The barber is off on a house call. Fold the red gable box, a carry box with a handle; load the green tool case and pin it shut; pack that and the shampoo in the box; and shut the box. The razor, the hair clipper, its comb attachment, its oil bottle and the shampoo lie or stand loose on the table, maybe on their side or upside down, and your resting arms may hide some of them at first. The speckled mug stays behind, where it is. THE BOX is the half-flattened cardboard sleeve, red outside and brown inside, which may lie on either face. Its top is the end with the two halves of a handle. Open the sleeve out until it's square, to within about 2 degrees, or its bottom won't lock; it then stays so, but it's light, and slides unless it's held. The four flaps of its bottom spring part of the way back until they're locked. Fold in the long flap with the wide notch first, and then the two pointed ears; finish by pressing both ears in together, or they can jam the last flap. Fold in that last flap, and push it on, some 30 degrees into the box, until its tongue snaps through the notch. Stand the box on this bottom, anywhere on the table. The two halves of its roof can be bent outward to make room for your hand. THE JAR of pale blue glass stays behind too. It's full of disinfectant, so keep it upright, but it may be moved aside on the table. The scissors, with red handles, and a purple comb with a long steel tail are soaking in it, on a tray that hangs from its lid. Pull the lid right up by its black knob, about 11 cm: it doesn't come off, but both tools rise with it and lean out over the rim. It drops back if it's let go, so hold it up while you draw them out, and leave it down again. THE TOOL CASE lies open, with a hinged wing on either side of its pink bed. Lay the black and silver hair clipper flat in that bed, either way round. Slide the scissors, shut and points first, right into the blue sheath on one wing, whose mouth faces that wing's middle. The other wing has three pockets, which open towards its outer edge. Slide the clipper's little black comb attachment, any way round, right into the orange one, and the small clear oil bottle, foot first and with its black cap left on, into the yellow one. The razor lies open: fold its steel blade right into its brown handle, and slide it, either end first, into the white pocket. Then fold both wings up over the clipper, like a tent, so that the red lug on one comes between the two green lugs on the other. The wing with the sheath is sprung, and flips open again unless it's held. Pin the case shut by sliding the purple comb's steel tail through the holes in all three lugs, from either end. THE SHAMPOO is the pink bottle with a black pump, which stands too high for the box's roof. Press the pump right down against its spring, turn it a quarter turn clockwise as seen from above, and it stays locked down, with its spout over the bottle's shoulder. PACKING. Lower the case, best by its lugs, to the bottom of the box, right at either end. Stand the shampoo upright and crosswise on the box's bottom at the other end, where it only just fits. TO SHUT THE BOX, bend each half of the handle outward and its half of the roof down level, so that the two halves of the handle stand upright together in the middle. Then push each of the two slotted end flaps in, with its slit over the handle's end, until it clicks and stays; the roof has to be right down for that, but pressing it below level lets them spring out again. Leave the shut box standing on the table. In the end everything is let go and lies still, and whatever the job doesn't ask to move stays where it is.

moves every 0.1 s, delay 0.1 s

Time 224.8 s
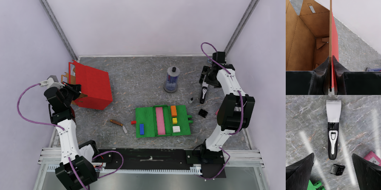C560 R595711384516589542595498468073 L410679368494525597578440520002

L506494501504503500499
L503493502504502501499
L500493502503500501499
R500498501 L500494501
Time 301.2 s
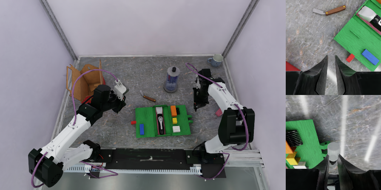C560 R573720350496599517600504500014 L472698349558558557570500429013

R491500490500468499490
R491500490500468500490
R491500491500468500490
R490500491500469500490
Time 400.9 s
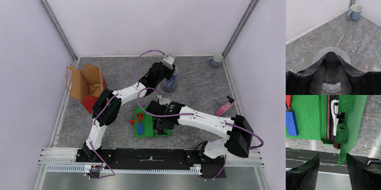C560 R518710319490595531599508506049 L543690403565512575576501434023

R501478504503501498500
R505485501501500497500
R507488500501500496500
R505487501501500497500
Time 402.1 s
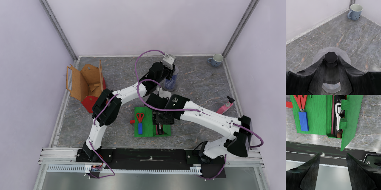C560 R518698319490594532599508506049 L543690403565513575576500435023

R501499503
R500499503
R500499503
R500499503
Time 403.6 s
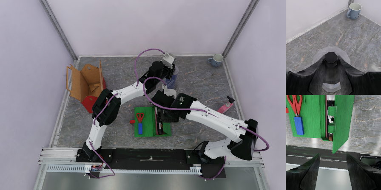C560 R527695324489591539599511504049 L543689404567515573573500432023

R533490530514497508500 L501468498502509499490
R529492533513496508500 L501464497503510498490
R525492534513495509500 L501459497504510497490
R522491534513494510500 L501457497504510496490
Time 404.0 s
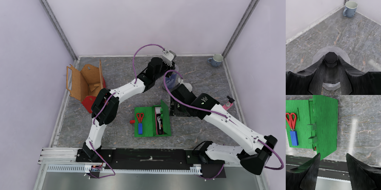C560 R540691334485585551599516501049 L543687404571518568569500427023

R518490535514493510500 L502455496504511496490
R515488537515492511500 L502453495504511495490
R512487539515491511500 L502454495505511495490
R511486541516491512500 L503455494505511495490
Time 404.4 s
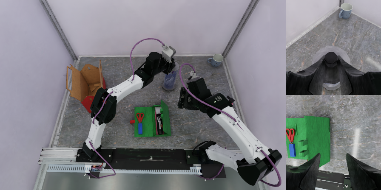C560 R550688344481578560597522501049 L542681405576518562563499423023

R510484542517491512500 L504455493505511495490
R508484543518491512500 L504454493504512495490
R507484545519491511500 L505456493504512495490
R506484547519491511500 L506459493504512495490
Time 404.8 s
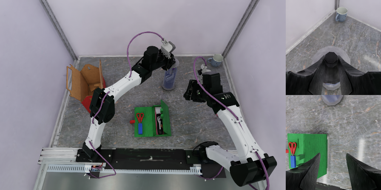C560 R558685355476568569595530504049 L541672405580518557558499419023

R506484547518491511500 L507465493503512495490
R505482548519492511495 L508475494503510495490
R503480549520492511495 L508483494502509496490
R502478549521492511500 L508488494502507496490
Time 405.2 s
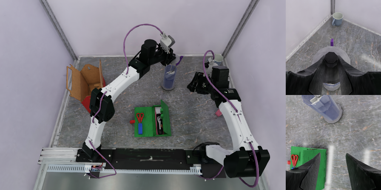C560 R563683368470558576593537508045 L541666405583516553553500415023

R501476551521492510500 L507489495502505496490
R500474551522493510500 L507489495502505496490
R499472549521494510500 L506490496502504496490
R497469538520495508500 L506490496502504496490
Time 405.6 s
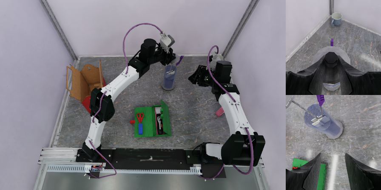C560 R565683381465548580590542513045 L541666405584516551552500415023

R497466533519495507500 L506490496502504496490
R496465529518495507500 L506490497502503496490
R496467528517496506500 L505490497502502496490
R497472525515496506500 L505491497502502496490
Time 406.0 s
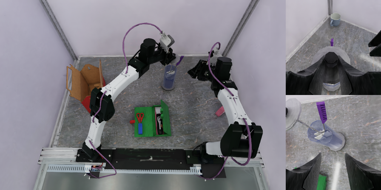C560 R565680390462539584587545518045 L541665405585516550551500414023

R497475520513496505500 L505492497502501497490
R497474517513496504500 L504494497
R498474516512497504500 L503496498
R498475515512497504500 L502498498
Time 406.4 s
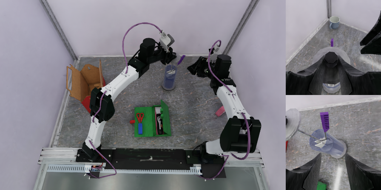C560 R565679394462535586586546520045 L542663405586512549550500413023

R498477514511497504500 L502500498
R498478513511496503500 L501501498
R498479510510496503500 L501502498
R498479507510496502500 L501502498
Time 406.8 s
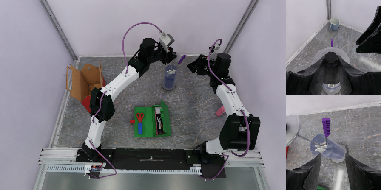C560 R564678397461532586586547521045 L542663405586511549550500413023

R499479505509496502500 L501502498
R499480504509497502500 L501502498
R499481503508497502500 L500503499
R499482503508497502500 L500503499
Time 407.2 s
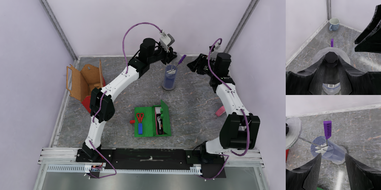C560 R564677398461530587585548522045 L543663404586511549550500413023

R499484503507497501500 L499503499
R499487502506497501500 L499503499
R499491501504498500500 L499503499
R499495500 L499503499
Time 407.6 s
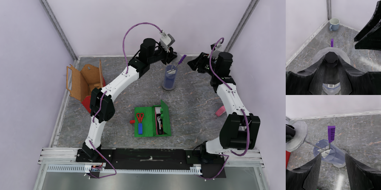C560 R564673399458525587584547527045 L543663404586511550550500413023

L499503499
L499503499
L499503499
L499503499
L499503499
L499502499
L499502499
L499503499
L499502499
L499502499
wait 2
L499502500
hold
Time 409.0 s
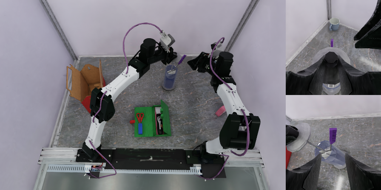C560 R564673399458524587584547528045 L543663404586512550550500413023

hold
hold
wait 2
R499497511501493499500
R499495521501485499500
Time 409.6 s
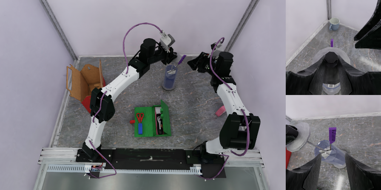C560 R564673399458525587584547527045 L543663404586512550550500413023

R491502529501485499500
R485521527498488499500
R478536517494492500500
R481529510495494500500
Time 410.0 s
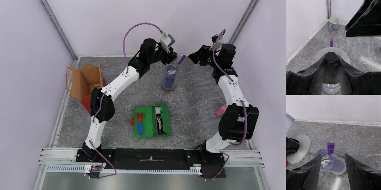C560 R564672407451524584582546535045 L543664404586513550550500413023

R482520510498495500500
R487514512500497500500
R488513513 L500498500
R489514513 L500498500
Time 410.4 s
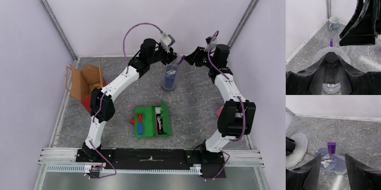C560 R560675409448525582580547537045 L543664404586513549550499413022

R490514512 L500498500
R491513512 L500498500
R491512512 L500498500
R491512512 L500498500
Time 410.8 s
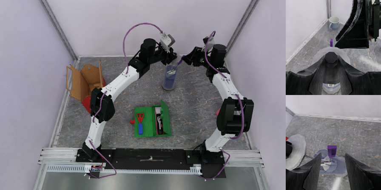C560 R558677411448525581580546537045 L543664404586513549550499413022

R492512512
R494510510
R495509508 L500498500
R496508507 L500498500
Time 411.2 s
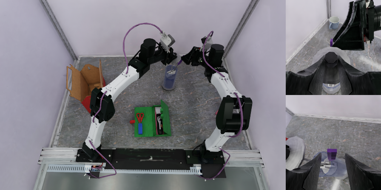C560 R557678412448525581581546537045 L543664404586513549550499413022

R495508506 L500498500
R495508506
R495509506
R496509505
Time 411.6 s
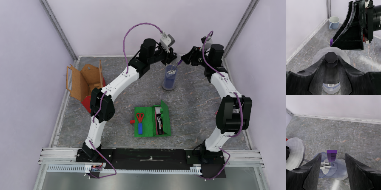C560 R556678413448525581581545538045 L543664404586513549550499413022

R498506503
hold
R500498500
R500498499501500500485
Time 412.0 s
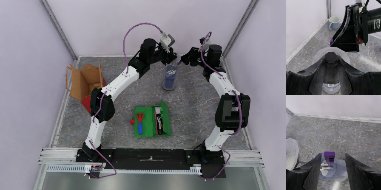C560 R556680414447525581580546538045 L543664404586513549550499413022

R500499499500500500485
R500500499500500500489
hold
hold
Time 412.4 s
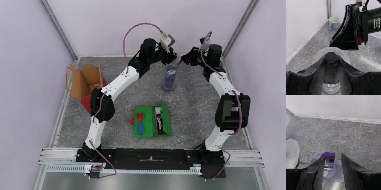C560 R556680414447525581580546538030 L543664404586513549550499413022

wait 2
R500500499500500500484
R500500499500500500484
R501501499500500500488
R504503499
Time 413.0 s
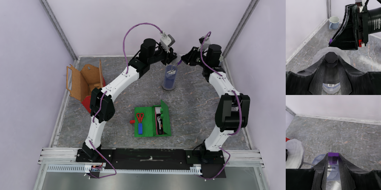C560 R554679414446524581579546540018 L543664404586513549550499413022

R503503499
R502503498
R502503498499500499482
R501503498
R501502498
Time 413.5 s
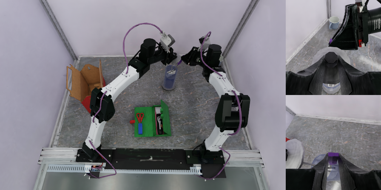C560 R554679414446524581579546540017 L543664404586513549550499413022

R501503498
R501503498
R501502498
R501503498
R501502498
R501502499
R501502499
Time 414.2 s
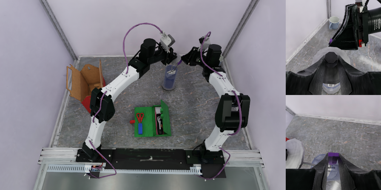C560 R554679414446524581580545540017 L543664404586513549550499413022

R500503499
R500502499
R500502499
R500502499
R500502499
R500502499
R500502499
R500502499
R500502499
R500502500
R500502500
R500502500
R500502500
R500502500
R500502500
R500502500
R500502500
R500502500
R500502500
hold
R505492502
R510482505
R515472507
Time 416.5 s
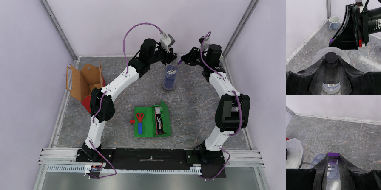C560 R555679413446525581580545539017 L543664404586513549549500413022

R518462510
R517455514504499501490 L499503503
R515453516506498500490 L498504503
R512456512506498499490 L498503503
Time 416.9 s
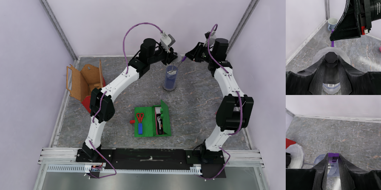C560 R562671415448529581580549534017 L543663403587512548549499413022

R511458509507497499490 L498504503
R512467492508496498490 L498504503
R512474478508495498490 L498503503
R512480466509495498490 L499503503
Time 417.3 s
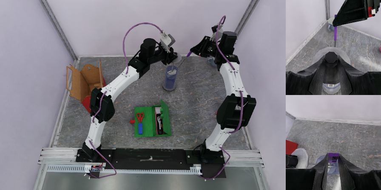C560 R568666414450531580581551531017 L543663403587512549549499413022

R505475471511495498490 L499503502
R500469469515492496490 L499503502
R498469468518489493490 L499503502
R497477473517489493490 L499503502
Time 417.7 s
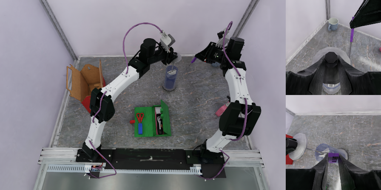C560 R571666402449533579580551531017 L543663404586512549549499413022

R494481473519485489490 L499503502
R488483475522481486490 L499503502
R482489471523477483490 L499503502
R481492468523476481490 L499503501
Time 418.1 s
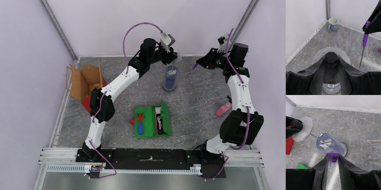C560 R570668392443532576580542543017 L543663404586512549549499413022

R481491468525475481490 L499503501
R482491468525475480490 L499503501
R481493468525474480490 L499503501
R481495468524474481490 L499503501
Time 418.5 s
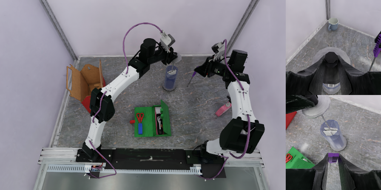C560 R567671382434533568575523562017 L543663404586512549549499413022

R481497468524474481490 L499516501
R481499467523474482490 L499529501
R481500467523473482490 L500541501
R479500467523473482490 L500543501
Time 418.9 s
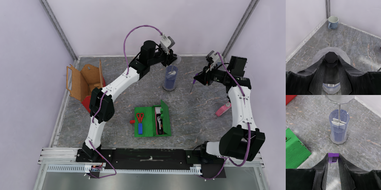C560 R564674371429538559564502577017 L543670404586513549549499413022

R478501467522472482490 L499539501
R477502466522473483490 L499536500
R479502467522473484490 L499529500
R479504467521473484490 L500524501
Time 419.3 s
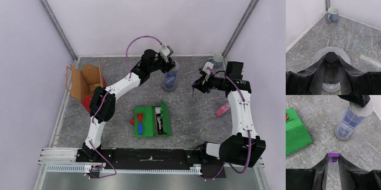C560 R560677360424544548545482588017 L543683403586513549549500413022

R481504468521474484490 L500520502
R482505469520475483490 L500521502
R484507470520476483490 L501518502
R484507471520476482490 L501514503
